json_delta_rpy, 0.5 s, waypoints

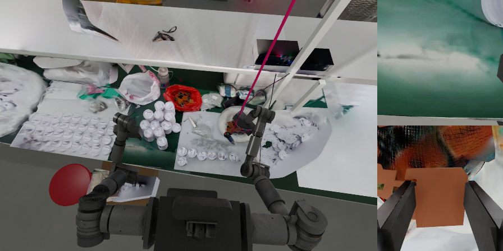R 574 -280 58, 7 7 -100, -74 -67 -10, 31. L 451 408 95, 0 -2 -100, -1 -100 2, 80. Camera 38 39 1289, 40 2 -92, 6 -100 1

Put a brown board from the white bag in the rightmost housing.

{"right": {"position": {"x": 0.9, "y": 2.3, "z": 10.0}, "rotation": {"roll": 0.0, "pitch": -0.1, "yaw": -0.5}, "grip": 0.24}, "left": {"position": {"x": 0.1, "y": 0.1, "z": 0.1}}}
